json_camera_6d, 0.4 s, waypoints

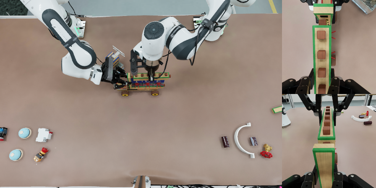R -66 -78 957, 87 16 46, 2 94 -35, 32. L 52 -97 905, 2 34 94, -2 -94 34, 32. Camera 1038, -2 -35 -94
{"right": {"position": [-0.066, -0.078, 0.957], "rotation": [0.488, -0.308, -0.816, 0.015, 0.938, -0.345], "gripper": 0.032}, "left": {"position": [0.052, -0.097, 0.905], "rotation": [-1.000, 0.023, 0.015, -0.017, -0.941, 0.339], "gripper": 0.032}}

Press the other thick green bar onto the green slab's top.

{"right": {"position": [-0.066, -0.078, 0.957], "rotation": [0.489, -0.308, -0.816, 0.015, 0.938, -0.346], "gripper": 0.000}, "left": {"position": [0.052, -0.099, 0.903], "rotation": [-1.000, 0.024, 0.019, -0.016, -0.940, 0.342], "gripper": 0.000}}
